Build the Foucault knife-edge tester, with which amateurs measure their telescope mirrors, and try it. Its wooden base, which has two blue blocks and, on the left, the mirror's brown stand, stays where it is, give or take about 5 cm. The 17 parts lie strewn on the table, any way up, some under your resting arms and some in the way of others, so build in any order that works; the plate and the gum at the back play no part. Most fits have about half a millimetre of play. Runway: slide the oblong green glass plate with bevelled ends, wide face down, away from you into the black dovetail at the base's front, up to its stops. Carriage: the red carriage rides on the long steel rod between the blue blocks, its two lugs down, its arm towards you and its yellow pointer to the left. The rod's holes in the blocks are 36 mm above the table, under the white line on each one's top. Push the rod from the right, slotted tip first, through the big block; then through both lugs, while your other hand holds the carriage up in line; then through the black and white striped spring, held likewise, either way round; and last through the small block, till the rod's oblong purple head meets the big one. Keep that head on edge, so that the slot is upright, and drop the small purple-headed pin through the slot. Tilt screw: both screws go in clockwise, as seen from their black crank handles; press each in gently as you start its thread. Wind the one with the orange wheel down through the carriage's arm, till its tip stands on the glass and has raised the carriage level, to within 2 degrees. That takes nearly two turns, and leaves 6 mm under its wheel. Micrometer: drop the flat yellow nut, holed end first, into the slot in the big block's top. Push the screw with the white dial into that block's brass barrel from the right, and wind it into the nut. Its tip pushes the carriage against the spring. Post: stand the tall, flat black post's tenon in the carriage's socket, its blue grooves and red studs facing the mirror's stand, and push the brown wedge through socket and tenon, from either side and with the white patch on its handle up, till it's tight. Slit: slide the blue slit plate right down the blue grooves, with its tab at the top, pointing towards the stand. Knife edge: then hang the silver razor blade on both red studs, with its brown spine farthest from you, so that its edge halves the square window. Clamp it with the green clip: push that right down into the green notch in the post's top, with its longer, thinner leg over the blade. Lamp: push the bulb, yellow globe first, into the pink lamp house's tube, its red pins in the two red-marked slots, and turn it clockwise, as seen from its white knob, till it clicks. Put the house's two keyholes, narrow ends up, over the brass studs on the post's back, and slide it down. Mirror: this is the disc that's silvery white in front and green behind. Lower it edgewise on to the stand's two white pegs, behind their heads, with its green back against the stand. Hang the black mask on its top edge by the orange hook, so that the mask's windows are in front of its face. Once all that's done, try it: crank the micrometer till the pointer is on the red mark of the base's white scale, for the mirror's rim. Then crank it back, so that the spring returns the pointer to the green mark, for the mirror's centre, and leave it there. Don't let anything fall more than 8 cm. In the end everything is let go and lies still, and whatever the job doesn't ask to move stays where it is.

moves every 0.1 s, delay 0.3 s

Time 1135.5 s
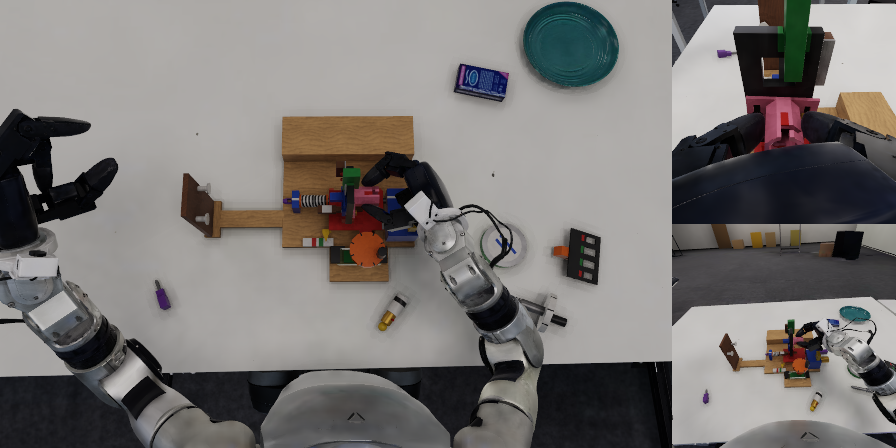C577 R513672299408538503503500600026e561666244 L443607293581515556484414547038e433656236

R501502500
R501502500
R501502499
hold
hold
hold
hold
R500501500499500501490
R499500501
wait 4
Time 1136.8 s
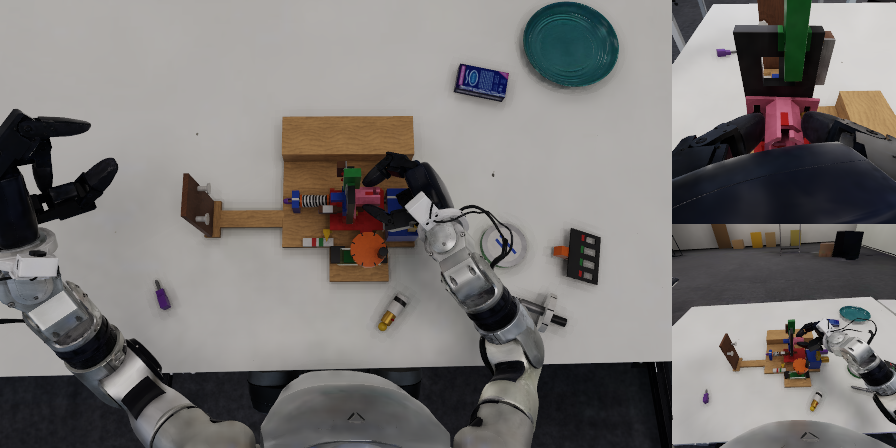C577 R513672299408539503503500600026e561666244 L443607293581515556484414547038e433656236

R499498501
R499497501499500501490
R499497501
R500497501
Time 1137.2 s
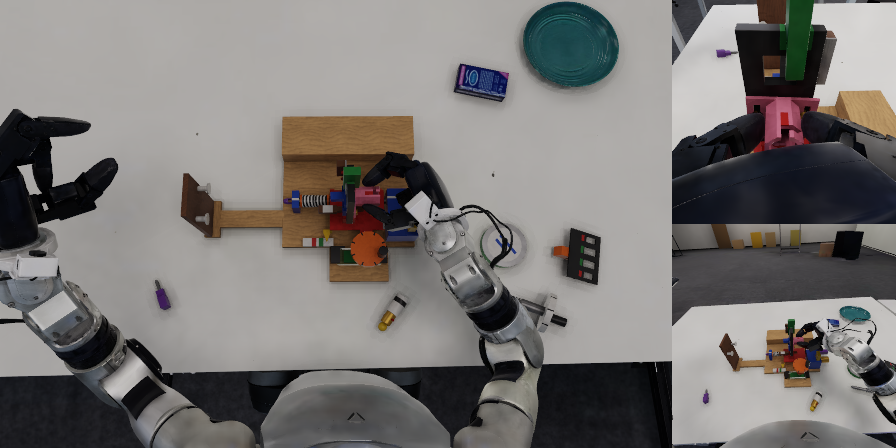C577 R513672299408538503504500600026e561667244 L443607293581515556484414547038e433656236

R500497501
R500497501
R500497501
R500498500
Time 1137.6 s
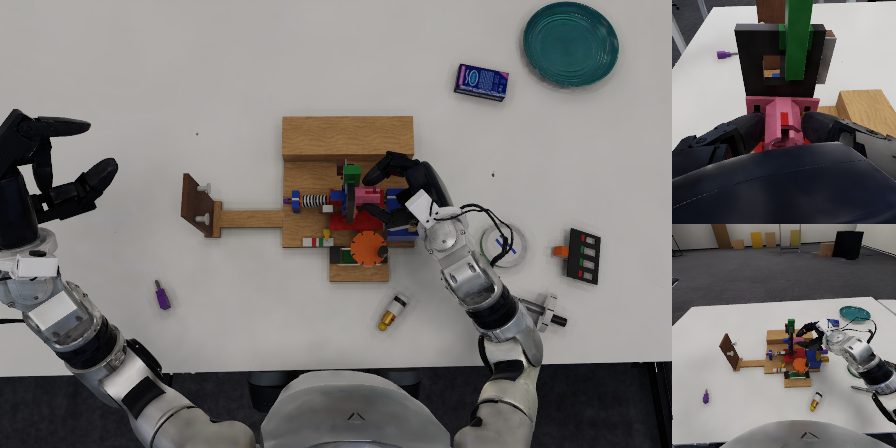C577 R513672299408538503504502600026e560666244 L443607293581515556484414547038e433656236

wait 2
R498499500
R497499500
R496499500
R495499499501499501490
R495499499
R494499499
R494500499502499500490
R494500499
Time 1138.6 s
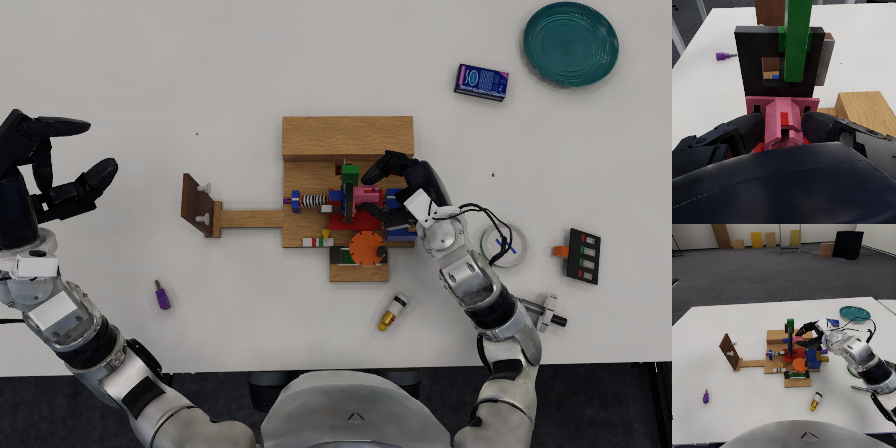C577 R512672299407538503504501600026e560666244 L443607293581515556484414547038e433656236

R500500500500500500490
R500500500
hold
hold
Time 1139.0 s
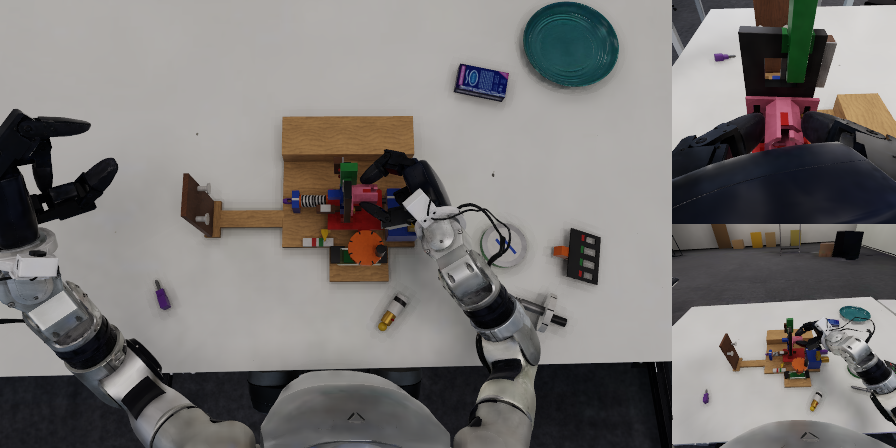C577 R512671300407537504505500600026e560666244 L443607293581515556484414547038e433656236

hold
R500500500
R501500500
R503500500
R504499500
R503499500
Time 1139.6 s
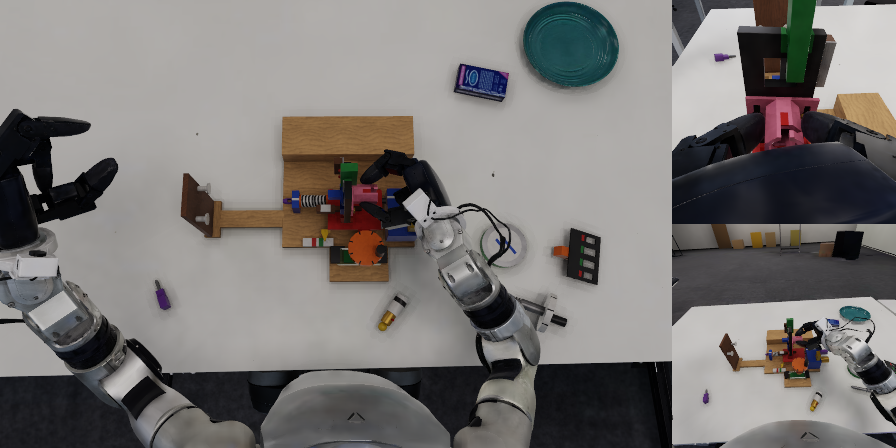C577 R512671299407537504505501600026e560666244 L443607293581515556484414547038e433656236

R503500500
hold
hold
R502501498501498502490
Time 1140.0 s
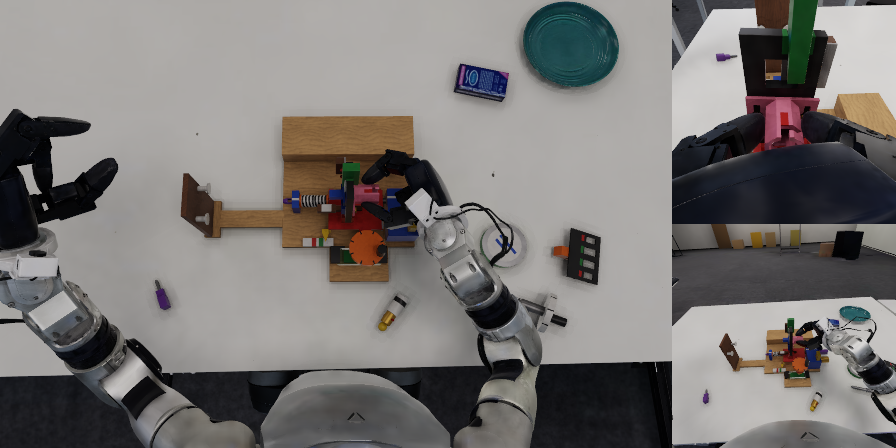C577 R512671299407537503504501600026e560666244 L443607293581515556484414547038e433656236

R503501496502496503490
R502500497502497503490
hold
hold
hold
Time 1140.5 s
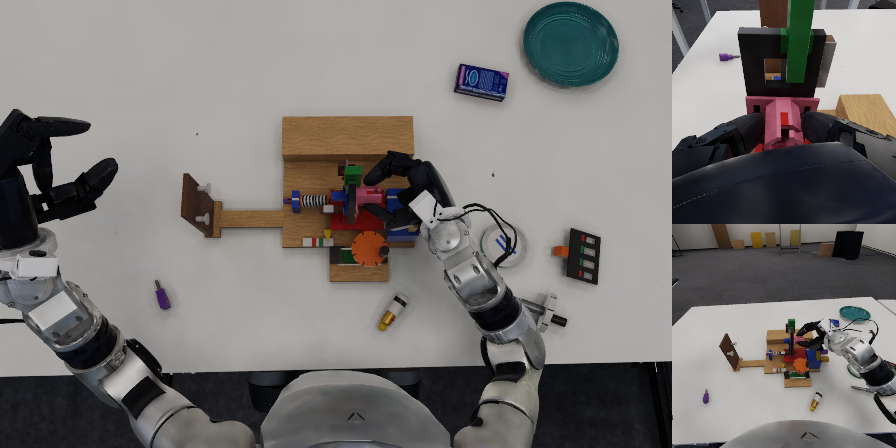C577 R513671299407536502502500600026e561667243 L443607293581515556484414547038e433656236

hold
R500499499
hold
hold
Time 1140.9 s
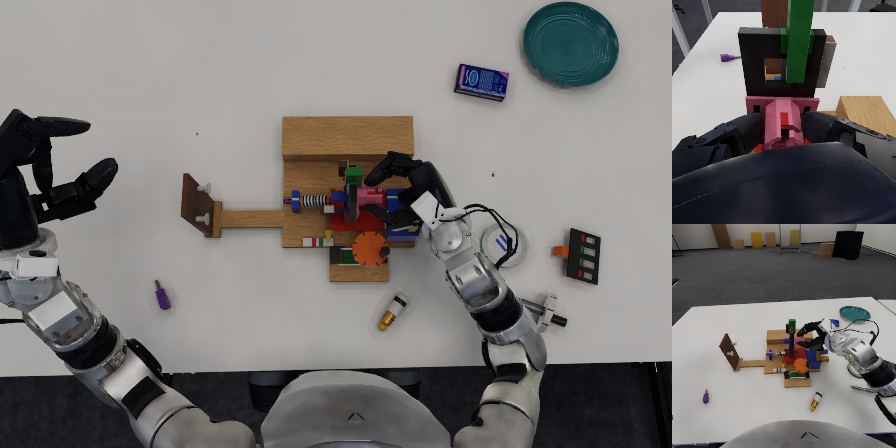C577 R514671299406535502502499600026e562667243 L443607293581515556484414547038e433656236

hold
hold
hold
R498500500
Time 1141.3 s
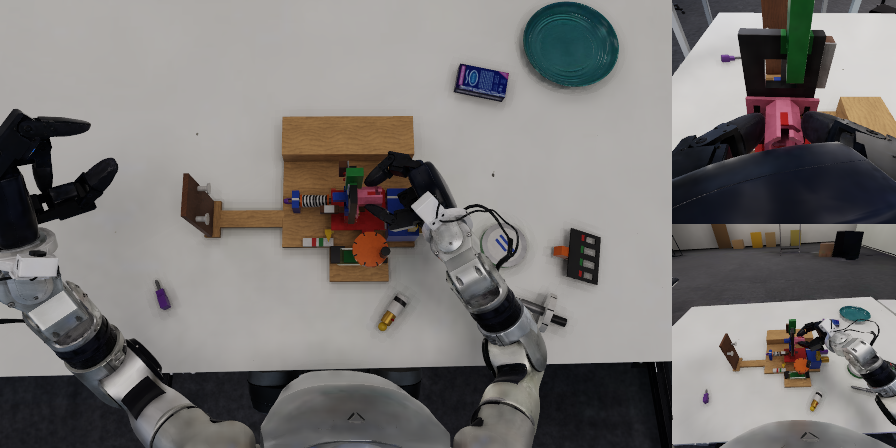C577 R514671299406535502501499600026e562667243 L443607293581515556484414547038e433656236

R497500500
R496500500
R496500500
R495500500
R495500500
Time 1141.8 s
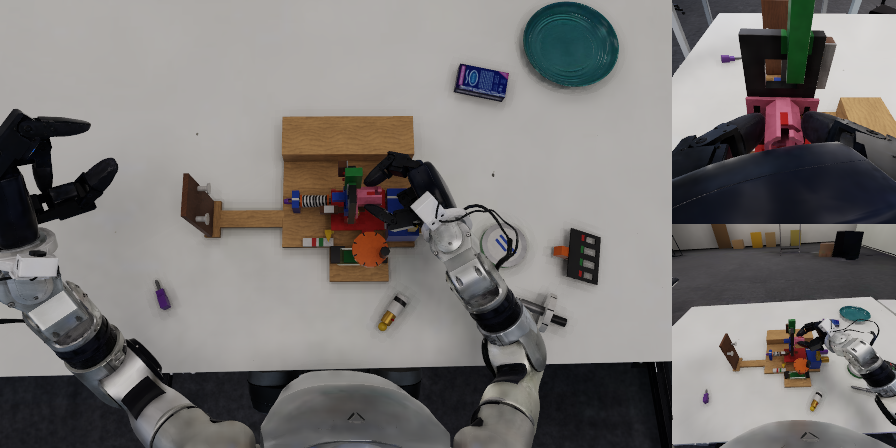C577 R513671299406534502501499600026e562667243 L443607293581515556484414547038e433656236

R495499500
R495500500
R494500500
R493499500
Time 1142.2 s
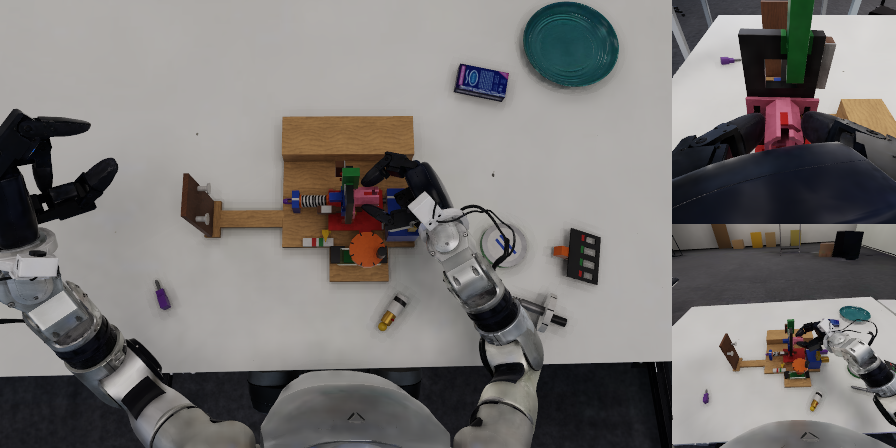C577 R512671299406534502502499600026e561667243 L443607293581515556484414547038e433656236

R492499500
R491500499
R500500500500500500490
R500500500
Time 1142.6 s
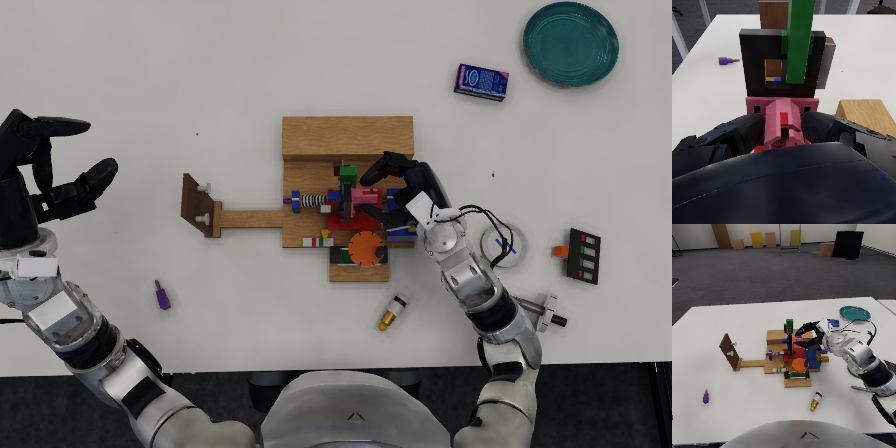C577 R512671299406534503503499600026e560667243 L443607293581515556484414547038e433656236

R498500499
R498500500
R498500500
R495499499
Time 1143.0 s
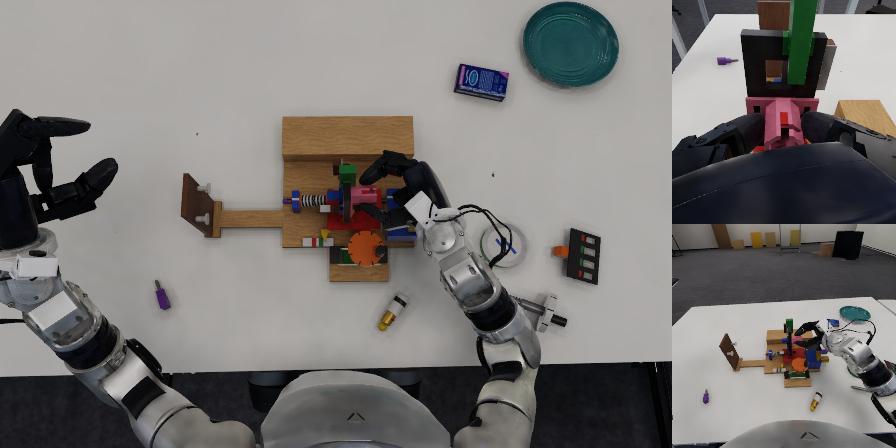C577 R512671299406534503503499600026e560667244 L443607293581515556484414547038e433656236

R492499497500498501490
R493499498
R494502498
R494505498
R494506498
R494508499
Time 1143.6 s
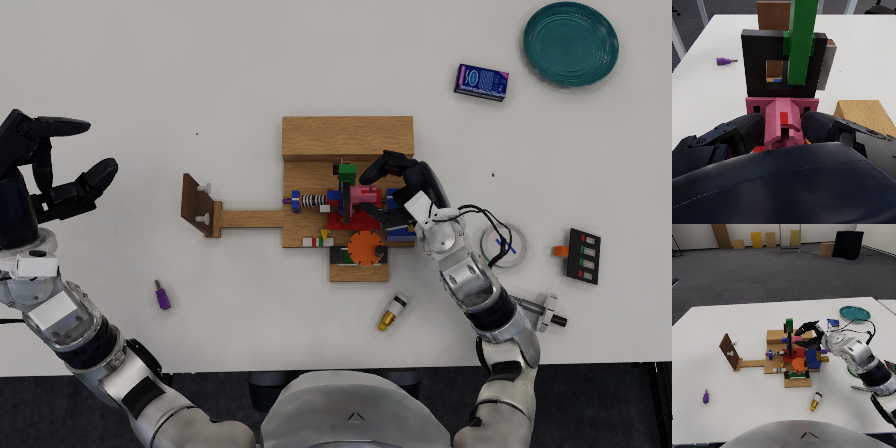C577 R511671299406534504503499600026e560667244 L443607293581515556484414547038e433656236

R494511498
R494510498
R495510496
R495512494497498499490
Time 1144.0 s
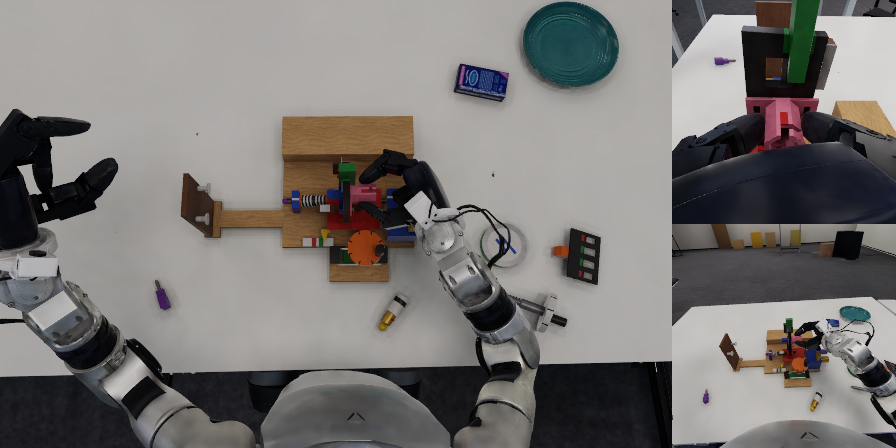C577 R511671300406534504504497600026e560668243 L443607293581515556484414547038e433656236

R495512492497498499490
R500500500500500500490
R500500500
R499502499
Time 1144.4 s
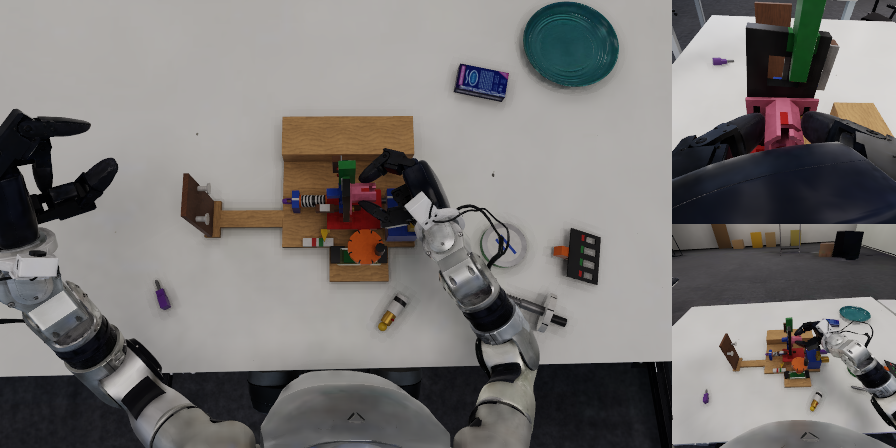C577 R511671300406532505504495600026e560668243 L443607293581515556484414547038e433656236

R499502499
R498502499
R498502499
R497505498
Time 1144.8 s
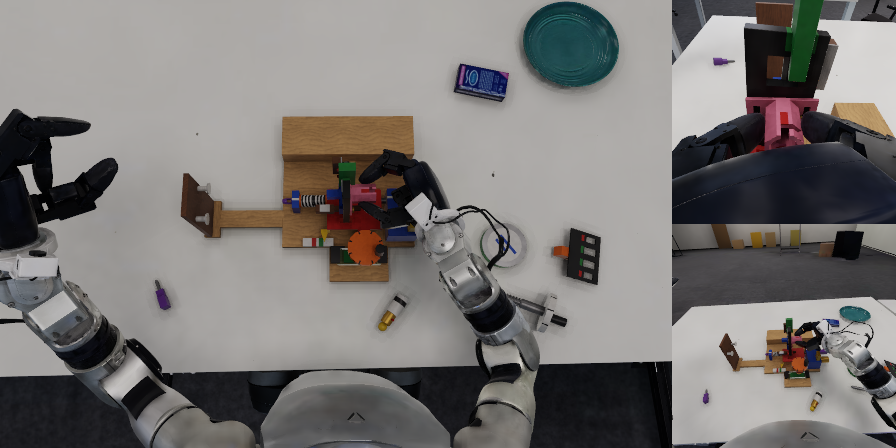C577 R511672300405532505503495600026e560668242 L443607293581515556484414547038e433656236

R497507498498499499490
R496509498497498499490
R495512497496498498490
R495514496496498498490
R495513497496499498490
R500500500500500500490
hold
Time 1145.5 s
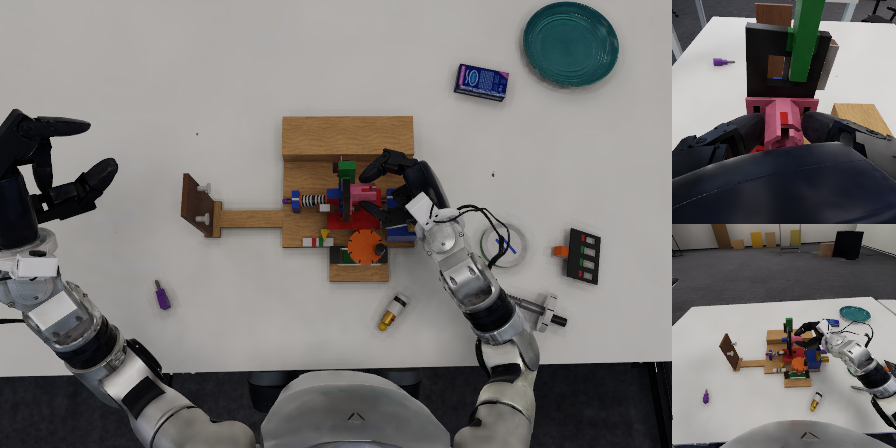C577 R511672300405532505503495600026e560668242 L443607293581515556484414547038e433656236

R499501499
R499502499
R499502498
R498502497
R498502496
R498502495500499500490
R498502495
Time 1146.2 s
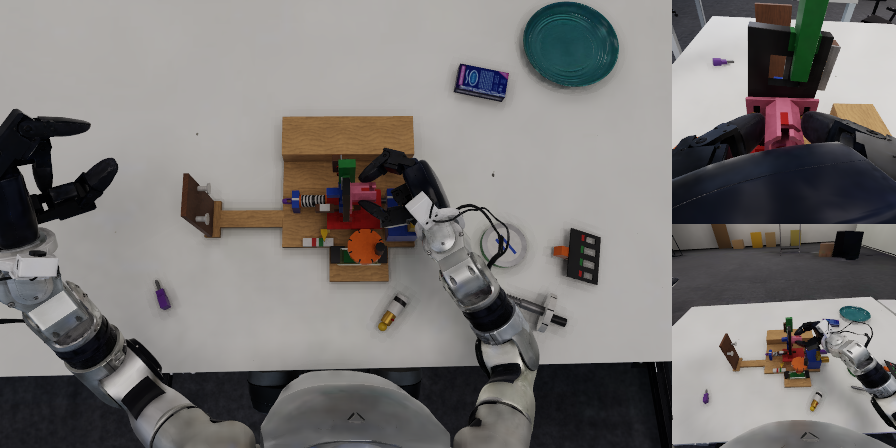C577 R511672300405532505503495600026e560668242 L443607293581515556484414547038e433656236

R498501495500498500490
R498501495
R497501495
R497501496
